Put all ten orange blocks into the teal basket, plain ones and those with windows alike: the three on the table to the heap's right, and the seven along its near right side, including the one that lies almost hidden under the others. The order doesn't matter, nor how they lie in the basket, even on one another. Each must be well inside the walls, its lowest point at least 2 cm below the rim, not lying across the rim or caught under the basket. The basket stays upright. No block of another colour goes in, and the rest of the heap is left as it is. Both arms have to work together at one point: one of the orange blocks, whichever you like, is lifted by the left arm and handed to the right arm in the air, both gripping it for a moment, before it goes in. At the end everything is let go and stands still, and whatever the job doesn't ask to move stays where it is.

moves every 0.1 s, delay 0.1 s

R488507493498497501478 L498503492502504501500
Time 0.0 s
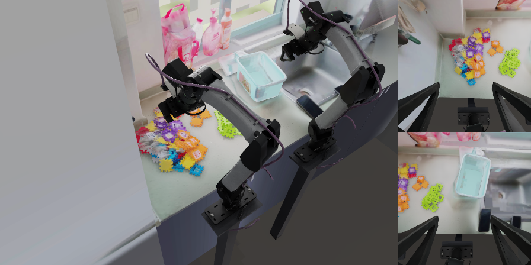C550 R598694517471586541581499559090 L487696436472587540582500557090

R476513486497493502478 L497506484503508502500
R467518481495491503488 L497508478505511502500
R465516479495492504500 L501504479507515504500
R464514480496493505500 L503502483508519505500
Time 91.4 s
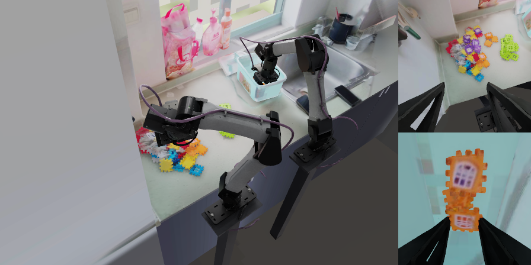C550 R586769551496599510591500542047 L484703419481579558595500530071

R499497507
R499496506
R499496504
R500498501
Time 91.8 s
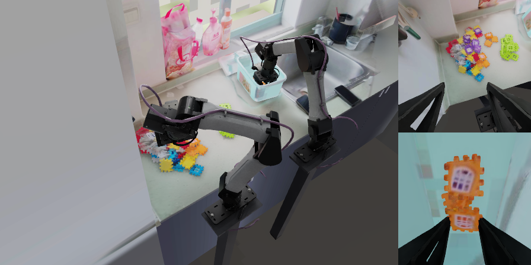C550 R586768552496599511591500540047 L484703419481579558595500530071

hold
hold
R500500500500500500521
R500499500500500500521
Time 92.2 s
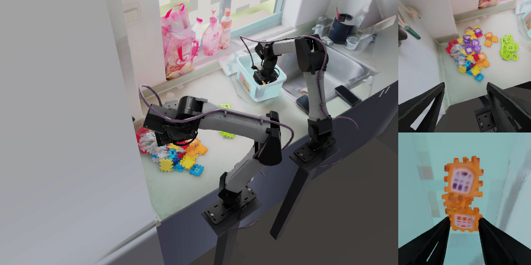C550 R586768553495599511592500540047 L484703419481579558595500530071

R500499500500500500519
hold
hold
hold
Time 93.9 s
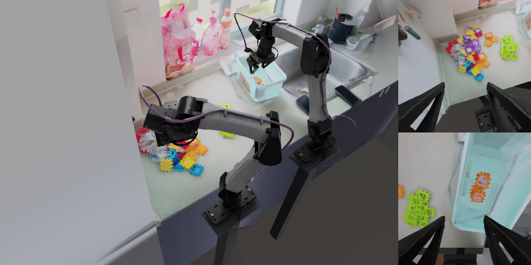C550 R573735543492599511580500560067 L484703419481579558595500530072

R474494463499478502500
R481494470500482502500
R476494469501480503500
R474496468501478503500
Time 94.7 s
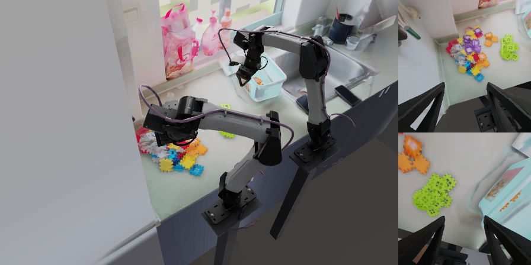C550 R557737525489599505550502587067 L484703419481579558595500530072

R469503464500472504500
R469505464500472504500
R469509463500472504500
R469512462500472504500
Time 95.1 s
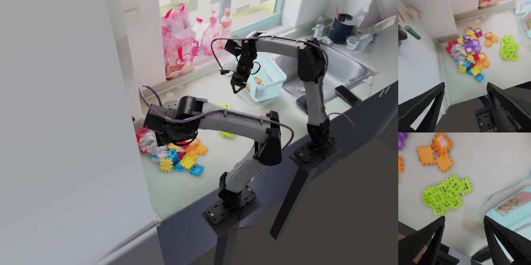C550 R548738515485599502526502596067 L484703419481579558595500530072

R469515462499471503500
R468516462499471503500
R468520462498472502500
R467520462499472502500
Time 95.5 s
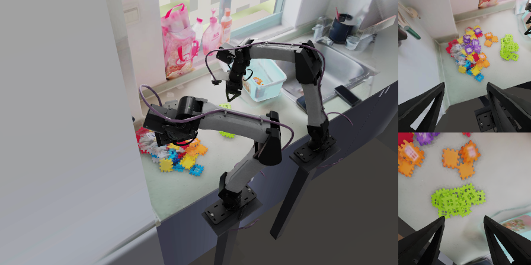C550 R538741505482598499500502600067 L484703419481579558595500530072

R476514472499479502500
R475510473499479503500
R472508472499478504500
R476507476499482504500
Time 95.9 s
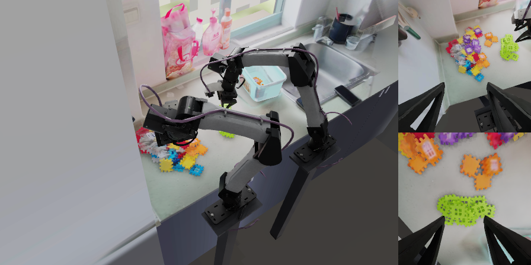C550 R531746497483598494480502598067 L484703419481579558595500530072

R474511470499480504500
R473512467498479503500
R476510472498481503500
R473511468498480503500
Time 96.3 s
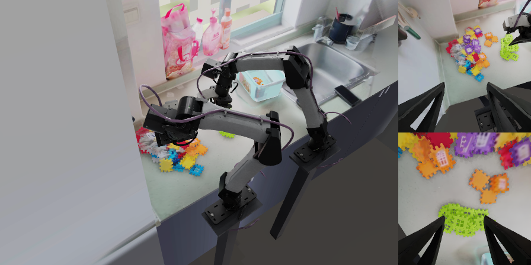C550 R524749490481598492463501593067 L484703419481579558595500530072

R473512466498479503500
R475511469499481503500
R474513465498480502500
R474513465498481502500
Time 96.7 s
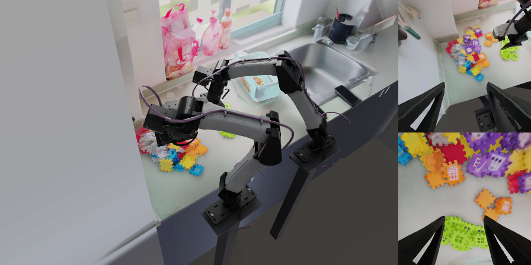C550 R515753483480597489448499586067 L484703419481579558595500530072

R473513466498481502500
R484511471498485500500
R490512474497488499500
R494512478497490499500
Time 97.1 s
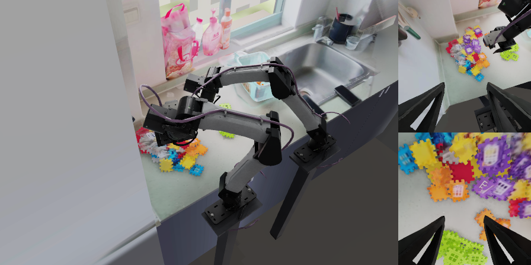C550 R507756476478597486436497577067 L484703419481579558595500530072

R493513479497491499500
R493513479498492499500
R493511480498492499500
R494509482498493499500
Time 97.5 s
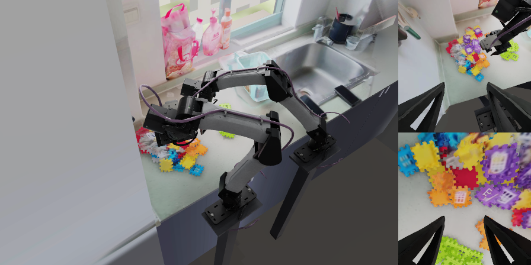C550 R504759472480597485432497574067 L484703419481579558595500530072

R495508484498494499500
R497509484497494499500
R498510483497494498500
R498509483497494499500
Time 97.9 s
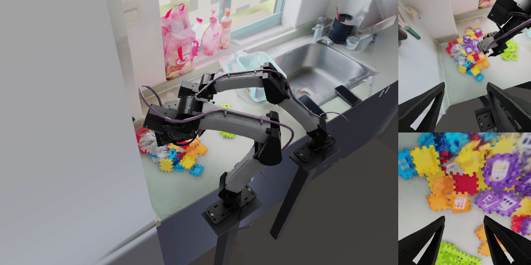C550 R502760471479597484431497572067 L484703419481579558595500530072

R499507485498495499500
R502505486498495499500
R502504488498496499500
R502504489498496499500
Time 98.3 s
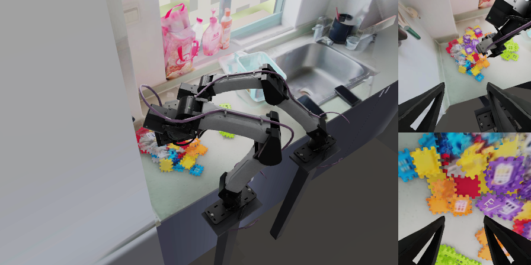C550 R501761470480597484429497571067 L484703419481579558595500530072

R502505489498496498500
R502505490498496498500
R502504493498497499500
R502502496
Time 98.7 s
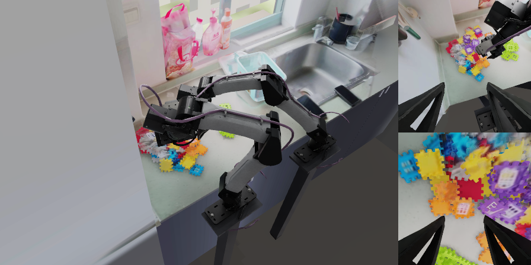C550 R501762467481597482427498569067 L484703419481579558595500530072

hold
hold
R502500501
R502500501
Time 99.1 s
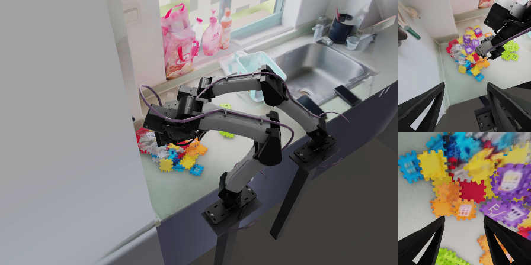C550 R501763466481596481426499568067 L484703419481579558595500530072

R502500501
R501499501
R500498501
R500497502
R499497501
R499497501
R498505500500500499496
R497511500500500498500
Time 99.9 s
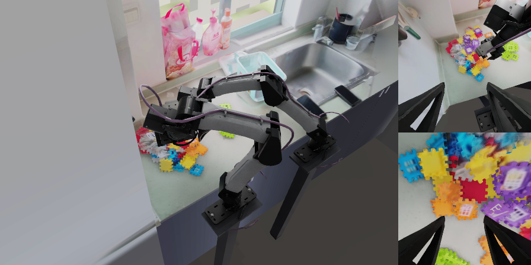C550 R502763466482596481426499568066 L484703419481579558595500530072

R496516499500499497500
R496519499499499497500
R498520499499499497500
R499517498499499497500
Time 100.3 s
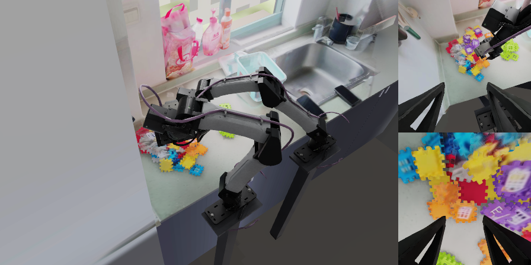C550 R501766467483597481426500568064 L484703419481579558595500530072

R498515498
R497514498500499498500
R497515498500498498500
R496513498
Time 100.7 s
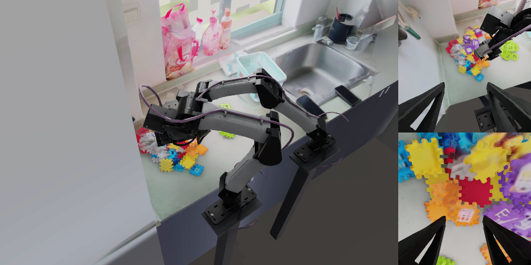C550 R501769466485597480426502567064 L484703419481579558595500530072

R498511498
R499508497
R499506497
R499506497
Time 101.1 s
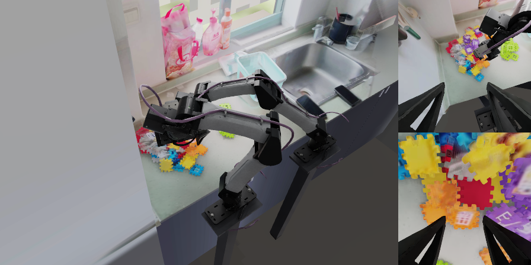C550 R500770467485597480426502567064 L484703419481579558595500530072

R499506497
R499506497
R500504498
R500502499
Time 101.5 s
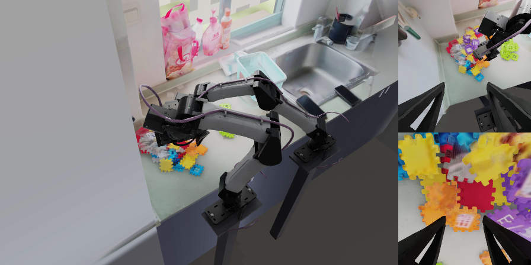C550 R500772466486597480425503566064 L484703419481579558595500530072

hold
hold
hold
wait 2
R500500501500500500460
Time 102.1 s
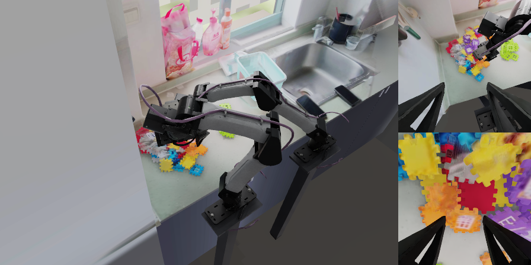C550 R500772466486597480425503566064 L484703419481579558595500530072

R500500501500500500460
R500500501500500500460
R500500501500500499460
R501501501500500499460
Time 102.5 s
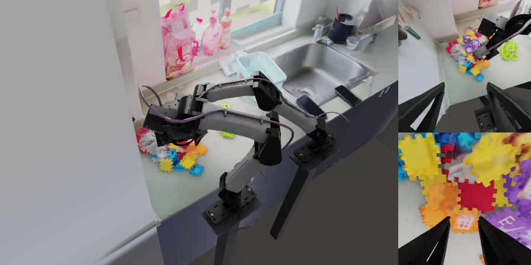C550 R500772466486597480425503566047 L484703419481579558595500530072

hold
R502501501
R502501500
hold
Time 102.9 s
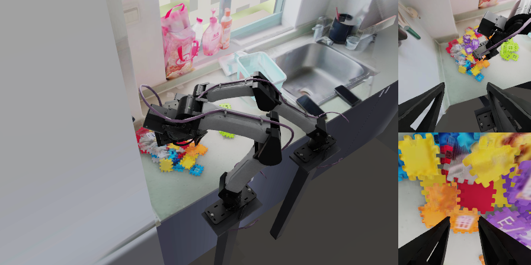C550 R500772466487597480425503566047 L484703419481579558595500530072

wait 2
R502479503500504500490
R504457504500506499490
R510439512501511499490
R514425519502516500490
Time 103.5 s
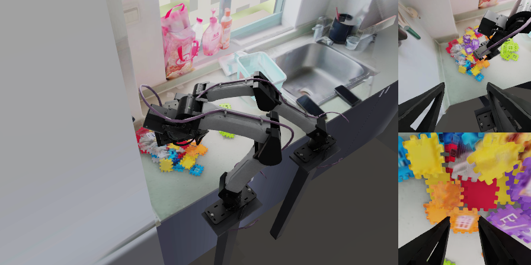C550 R501769465489597479426506567047 L484703419481579558595500530072

R525434528502519499490
R529443535502521500490
R529456535502520500490
R531469534503521499490
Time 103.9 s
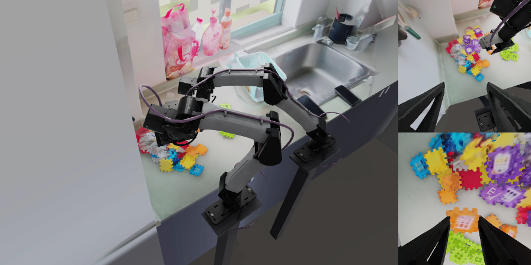C550 R507753472488597481437507577047 L484703419481579558595500530072

R530475533503521500490
R525478529503519501490
R521474532504520503490
R520473535505521504490
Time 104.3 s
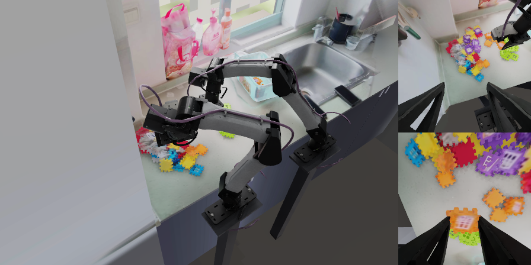C550 R518750481490598483453510588047 L484703419481579558595500530072

R517476530505518504490
R520476532505519504490
R521475533505521503490
R518477528504518503490
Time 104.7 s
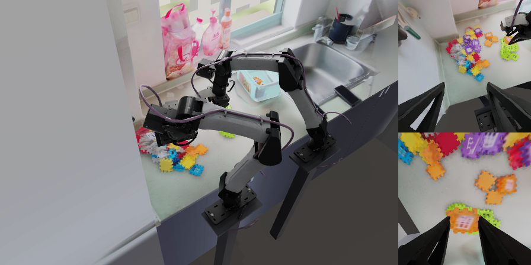C550 R525746489489598487469509595047 L484703419481579558595500530072

R520476531505520503490
R524477531504521502490
R520479525504518502490
R522477529505519502490
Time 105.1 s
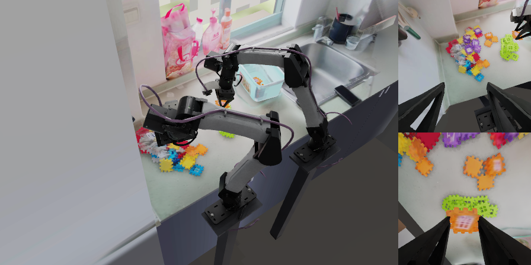C550 R532743497487599490486509599047 L484703419481579558595500530072

R526477529505521502490
R522480523504517502490
R525479527504520501490
R526478529504521501490
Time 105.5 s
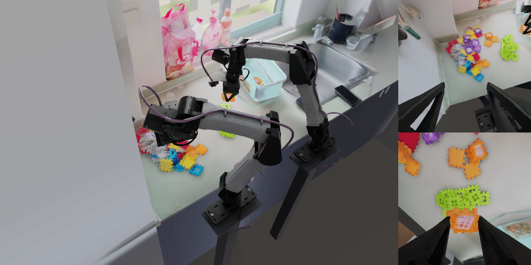C550 R538741505486599493503507600047 L484703419481579558595500530072

R522481523504517501490
R526479526504519501490
R528478527504521500490
R523480521504517500490
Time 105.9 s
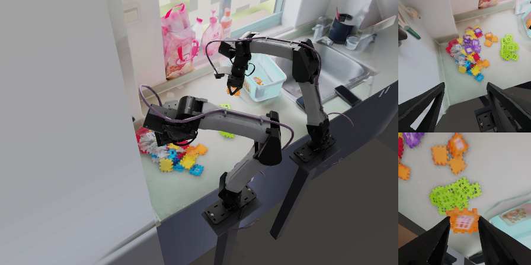C550 R544738512486599496520507598047 L484703419481579558595500530072

R527479525504520500490
R527476527505521501490
R522476523505517502490
R525475527506519502490
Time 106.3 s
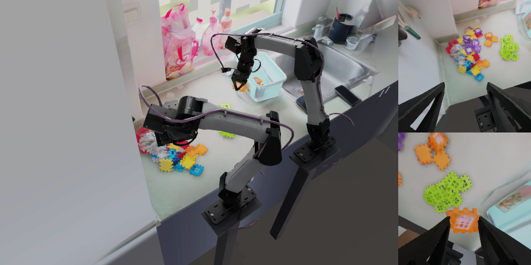C550 R552737519489599497537507593047 L484703419481579558595500530072

R526474530506521502490
R520475525506517502490
R524475529507519502490
R527477530506521501490
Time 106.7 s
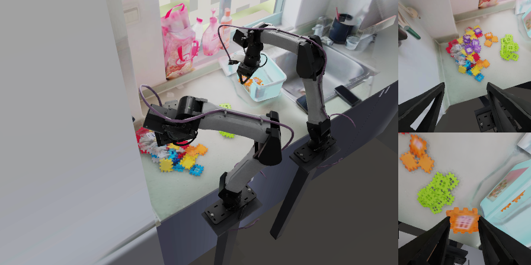C550 R559735527489599500553506585047 L484703419481579558595500530072

R522479524506517501490
R526480529506519500490
R528483530505520500490
R523485526505518500490
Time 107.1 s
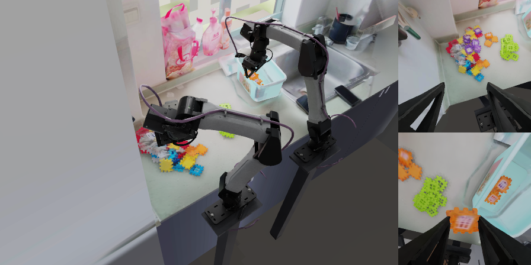C550 R565732534489599503566505575047 L484703419481579558595500530072

R528490530504519499490
R529496531503520498490
R526497528503518498490
R528504530503518498490
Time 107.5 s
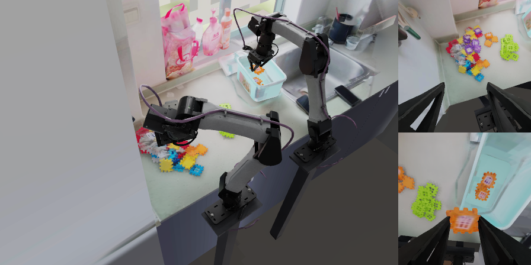C550 R573730542490599506578504562047 L484703419481579558595500530072

R529509530503518498490
R526511531504518498490
R521520528505515499490
R515528524506512499490
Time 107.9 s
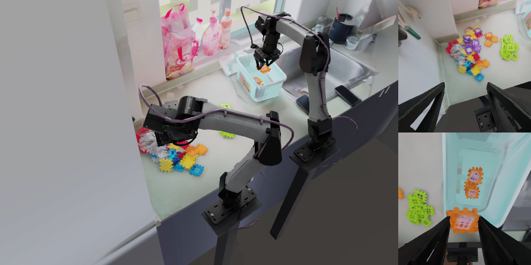C550 R581734548493600506587503549047 L484703419481579558595500530072

R511535519505509499490
R507539517505507499490
R504540517507505500490
R503540516507504500490
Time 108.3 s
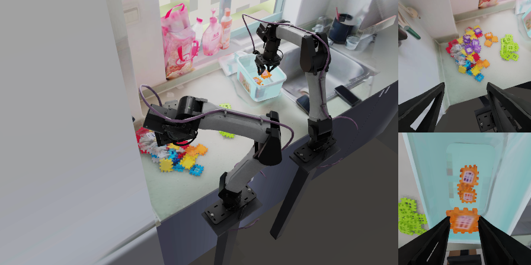C550 R584746551494600505590503543047 L484703419481579558595500530072

R502528515507503500490
R501521517507503500490
R502517516507503500490
R503518513506503500490
